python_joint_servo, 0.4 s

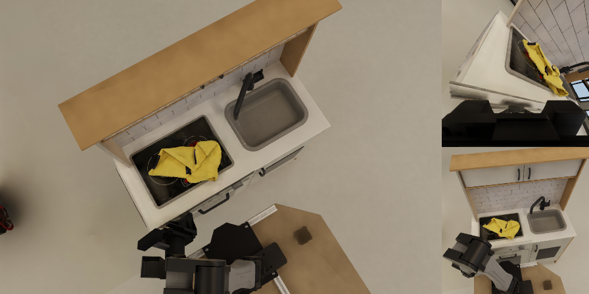R joints 57 111 28 6 61 28, 230 98 -40, 80 -39 -46, 1 -76 65, 34. Camera 131 33 1182, 20 -12 -97, -51 -86 0
arm.servo_j([0.994, 1.942, 0.494, 0.111, 1.070, 0.484])
arm.gripper.move(0.034)

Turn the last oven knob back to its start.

arm.servo_j([1.032, 2.044, 0.579, -0.015, 1.161, 0.526])
arm.gripper.move(0.058)
